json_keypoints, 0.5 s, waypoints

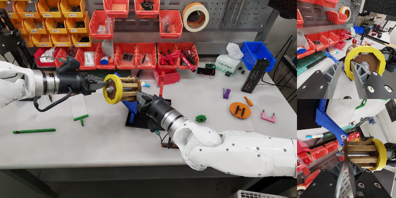R 533 115 211, 72 69 -8, -58 66 47, 9. L 538 251 236, 58 -67 -46, -70 -70 14, 20. Camera 85 38 672, 67 7 -74, 10 -99 0
{"right": {"points": [447.1, 32.3, 220.6, 541.8, 105.5, 203.8, 525.1, 124.5, 217.4]}, "left": {"points": [467.4, 331.4, 291.2, 523.6, 236.9, 239.1, 551.4, 264.9, 233.4]}}

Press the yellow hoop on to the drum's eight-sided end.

{"right": {"points": [447.0, 32.4, 220.7, 539.2, 108.4, 205.9, 527.6, 121.7, 215.3]}, "left": {"points": [457.9, 342.0, 297.5, 514.8, 248.3, 245.0, 541.8, 275.8, 239.5]}}
